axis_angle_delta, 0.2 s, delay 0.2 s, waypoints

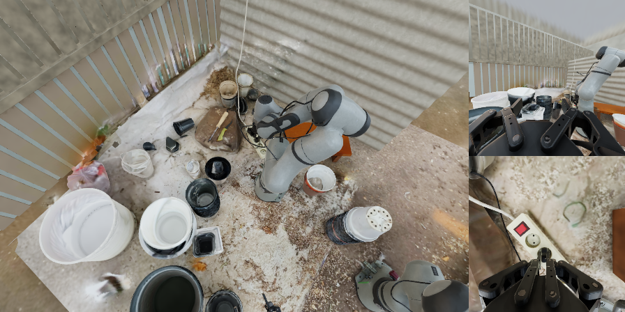R -174 -607 49, 2 0 -100, -56 83 -1, 13. L 435 -70 426, -32 -94 10, -95 32 1, 88. Camera 416 -161 1224, -31 -34 -89, -74 67 0

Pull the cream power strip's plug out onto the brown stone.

right position: 0.0 0.1 4.4; rotation: -0.99 -0.03 0.10 0.8; gripper: 0.0
left position: 0.0 0.0 0.0; rotation: -0.86 -0.08 0.50 0.5
